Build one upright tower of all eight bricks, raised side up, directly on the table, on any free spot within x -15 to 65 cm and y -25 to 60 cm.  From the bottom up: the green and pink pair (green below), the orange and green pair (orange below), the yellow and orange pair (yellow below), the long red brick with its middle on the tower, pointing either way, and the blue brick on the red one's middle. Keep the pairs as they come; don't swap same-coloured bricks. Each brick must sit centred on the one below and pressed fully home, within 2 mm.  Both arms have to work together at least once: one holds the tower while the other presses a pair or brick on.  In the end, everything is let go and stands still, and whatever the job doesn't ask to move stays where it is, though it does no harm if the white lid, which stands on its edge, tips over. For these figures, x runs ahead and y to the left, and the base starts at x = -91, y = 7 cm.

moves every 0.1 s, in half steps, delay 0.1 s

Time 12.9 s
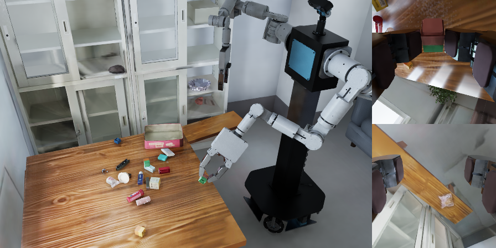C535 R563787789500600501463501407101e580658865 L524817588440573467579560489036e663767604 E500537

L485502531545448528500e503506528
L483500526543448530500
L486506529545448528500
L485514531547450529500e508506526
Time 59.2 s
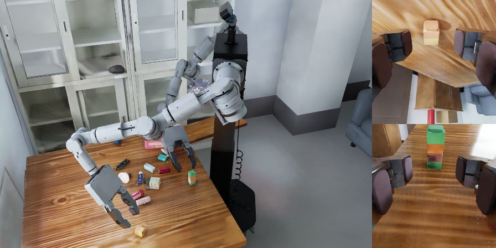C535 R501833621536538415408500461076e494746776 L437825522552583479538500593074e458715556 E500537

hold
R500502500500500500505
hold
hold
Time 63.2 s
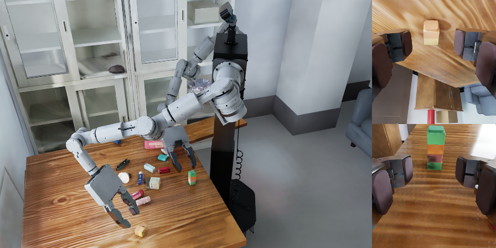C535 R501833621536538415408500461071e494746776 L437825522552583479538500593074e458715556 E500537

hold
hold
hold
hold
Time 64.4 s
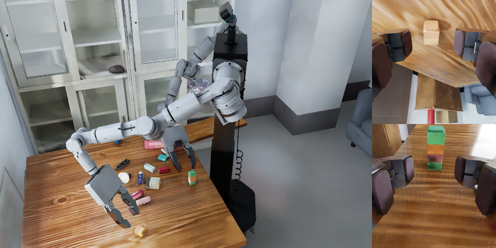C535 R501833621536538415408500461077e494746776 L436825522552583479538500593074e458715556 E500537

hold
hold
R498500500500502500505
R506506481500500500483 L507518493500502500485
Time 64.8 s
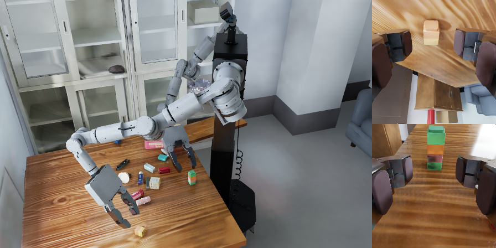C535 R501833621536538415408500461073e494746774 L436825522552583479538500593074e459717555 E500537

R516510462500496500486 L514536486500502500485
R520514449500496500513 L526546483e532556452
R526516447 L528546484e536556451
R523516455e512500446 L527540487
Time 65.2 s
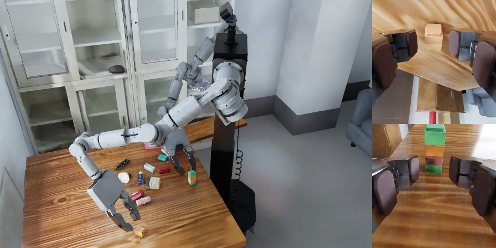C535 R505836613537538415409500460054e496747766 L440834520551583478539500592057e462723550 E500537

R520512461500500500507e510496452 L523534489e525534471
R513512476 L515524492e519524478
R508506483 L511516495
R505502491 L506506497e509510489
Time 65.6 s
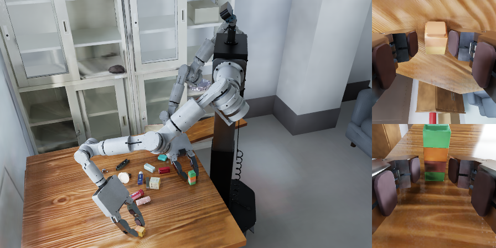C535 R507839607538538416409500459057e498748759 L444839517552583478539500592057e466728546 E500537

R502500496500500500505
hold
hold
R500500500500500500507
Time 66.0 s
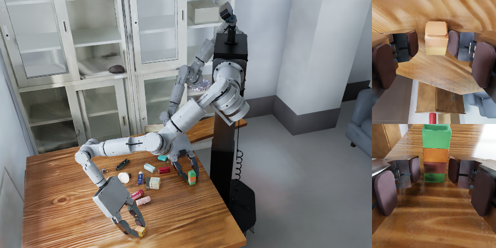C535 R508839606538538416409500459061e498748758 L444839517551583478539500592059e466729545 E500537

hold
hold
hold
R500500500500500500505
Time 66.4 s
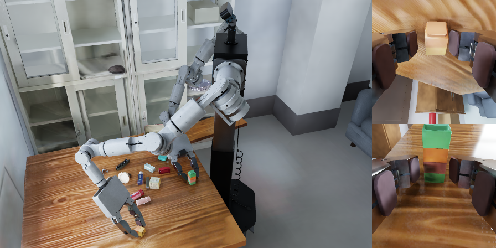C535 R508839606538538416409500459062e498748758 L444839517551583478539500592059e466729545 E500537

hold
hold
R500500500500500500506
hold
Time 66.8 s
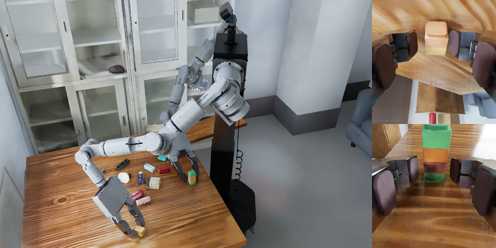C535 R508839606538538416409500459061e498748758 L444839517551583478539500592057e466729545 E500537

hold
hold
R500502500500500500508
hold
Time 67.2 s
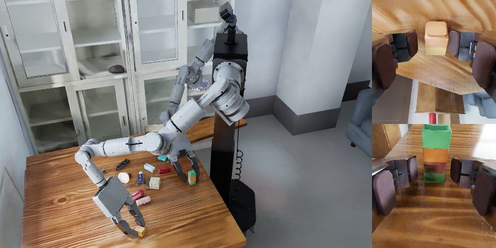C535 R508839606538538416409500459060e498748758 L444839517551583478539500592057e466729545 E500537

hold
R500498500500500500506
hold
hold
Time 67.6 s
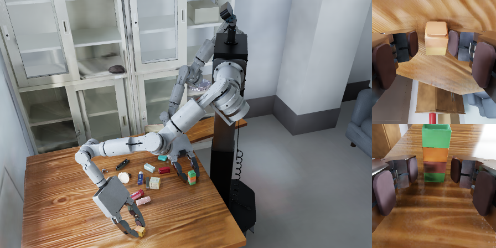C535 R508839606538538416409500459056e499748758 L444839517551583478539500592059e466729545 E500537

hold
R500500500500500500506
hold
hold
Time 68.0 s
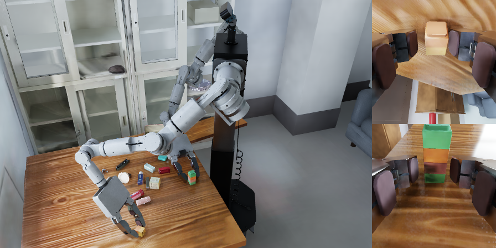C535 R508839606538538416409500459053e499748758 L444839517551583478539500592059e466729545 E500537

R500500502500500500507
R500500500
hold
hold
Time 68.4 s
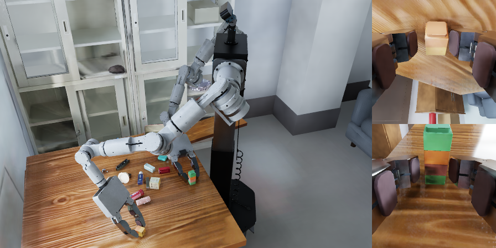C535 R508838606538538416409500459057e498748758 L444839517551583478539500592057e466729545 E500537

R500500500500500500505
hold
hold
R500500500500500500507
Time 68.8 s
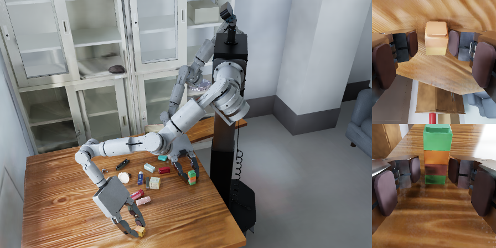C535 R508838606538538416409500459062e498748758 L444839517551583478539500592057e466729545 E500537

hold
hold
R500500500500500500481 L498500502500502500477
R500500500500500500483 L498500504500502500479
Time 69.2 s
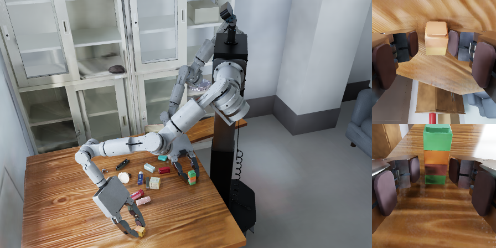C535 R508838606538538416409500459042e498748758 L444839517551583478539500592037e466729545 E500537

R500500500500500500505 L499500506500500500509
R500500500500500500505 L498500504
R500500502500500500508 L498500504
L498500504
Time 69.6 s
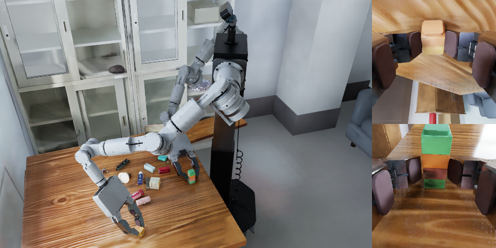C535 R508838606538538416409500459035e498748758 L444839518551583478539500592034e466729545 E500537

hold
hold
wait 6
L502474502
L504450504
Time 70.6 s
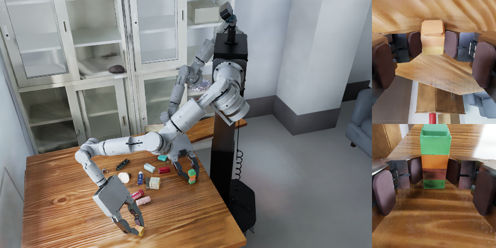C535 R508838606538538416409500459036e498748758 L444837519552583478539500592036e467729544 E500537

L514428516506506499500
L524414531511512495500
L534418546525524489500
L545428559539534485500
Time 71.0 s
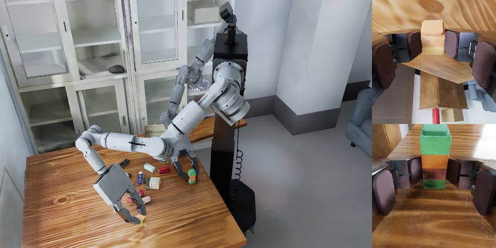C535 R509838606538538416409500459036e498748758 L449820526553582481548489587036e471729537 E500537

L546442565545540485500
L544450569547542485500
L545460571549542486500
L545466573551542486500
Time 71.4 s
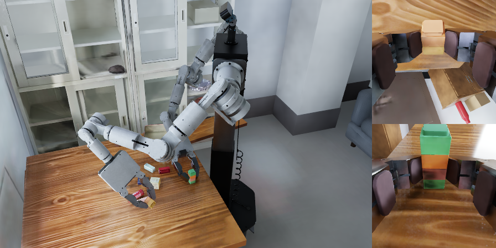C535 R509838606538538416409500459036e498748758 L459809541559581493568455558036e473730534 E500537

L549474575551540488500
L549478575553540490500
L553484574554540494500
L551488575554538496500
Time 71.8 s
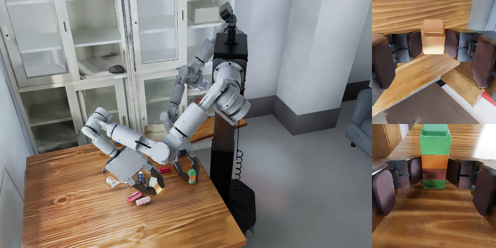C535 R509838606538538416409500459036e498748758 L470804558564576505575436513036e476734533 E500537

L553492574556538496500
L551494573554538498500
L553496574557536502500
L553500572557534502500e529530493
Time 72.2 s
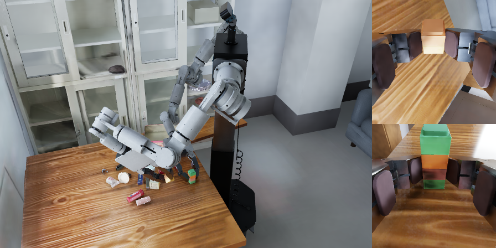C535 R508838606538538416409500459036e498748758 L481802574569571517571440464036e481741533 E500537

L553504574559536503500e530534497
L552506570557534505500
L553510572559532509500
L553514572559532509500
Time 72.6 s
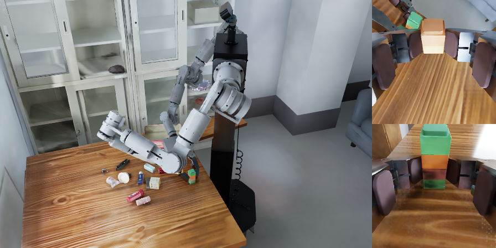C535 R508838606538538416409500459036e498748758 L492804590571564529558469425036e488749534 E500537

L545518561552526510500
L538520552545522509500
L528524537529514505500
L520528530514506502500
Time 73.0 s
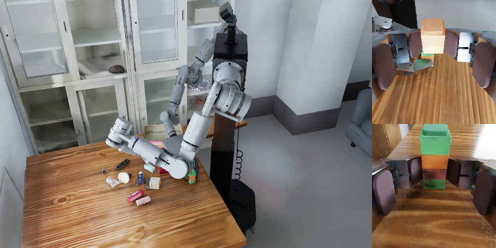C535 R509838606538538416409500459036e498748758 L500808601573558537545500411036e494757536 E500537

L512518515
L504504504
hold
hold
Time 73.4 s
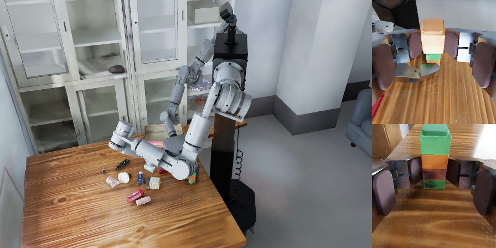C535 R509838606538538416409500459036e498748758 L501810603573557538544502410036e497759537 E500537

L506510503
L513520507
L517524506
L517524508
L513520507
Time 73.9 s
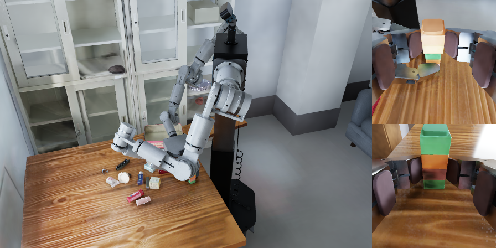C535 R509838606538538416409500459036e498748758 L504814604573557538544502410036e499761537 E500537

L511516505
L508510503
L504504502
hold
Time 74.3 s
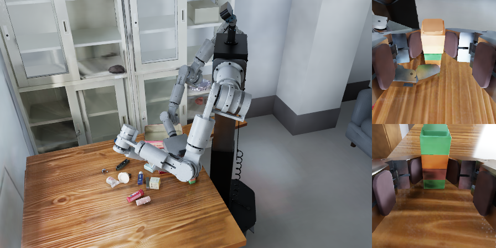C535 R509838606538538416409500459036e498748758 L505816605573557538544502410036e501762538 E500537

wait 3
L502502502
L502502502
hold
L502502502
L502504502
L502504502
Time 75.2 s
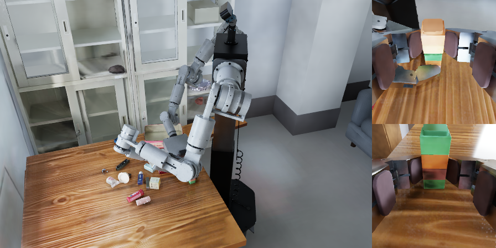C535 R509838606538538416409500459036e498748758 L506817605573557538544502410036e501763538 E500537

hold
L502504502
L502504500
hold
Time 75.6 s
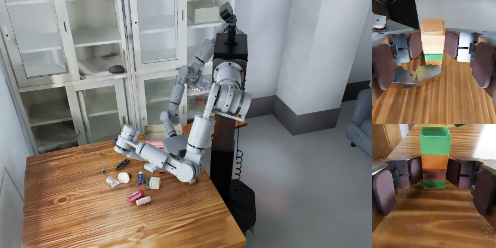C535 R509838606538538416409500459036e498748758 L506818606573557538544502410036e501763538 E500537

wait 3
L500502502
hold
L502502500
L502504500
hold
L500502500
L500502500
